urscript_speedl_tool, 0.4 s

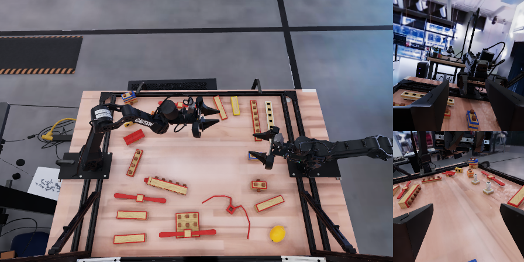R 234 888 352, -93 21 30, 33 15 93, 80. L 81 812 439, 98 -17 -6, -10 -23 -97, 44. Camera 1024, 0 91 42, 100 0 0

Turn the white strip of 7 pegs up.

speedl(in_tool([0.000, 0.000, 0.000, 0.00, 0.00, 0.00]), a=5) # right
rq_move(0) # right
speedl(in_tool([0.001, -0.029, 0.045, -0.01, 0.02, -0.01]), a=5) # left
rq_move(115) # left
